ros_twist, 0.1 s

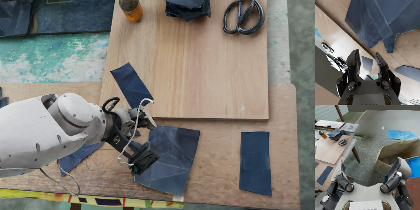R 453 -354 283, 93 23 -28, 24 -97 -1, 126. L 428 259 49, 25 -37 -89, -53 72 -45, 45. Camera 165 5 885, 34 24 -91, 8 -97 -23

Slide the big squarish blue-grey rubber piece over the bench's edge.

right_twist: {linear: {x: 0.000, y: 0.000, z: 0.000}, angular: {x: 0.00, y: 0.00, z: 0.00}}
right_gripper: {position: 0.126}
left_twist: {linear: {x: -0.021, y: -0.003, z: -0.012}, angular: {x: 0.00, y: 0.00, z: 0.00}}
left_gripper: {position: 0.045}
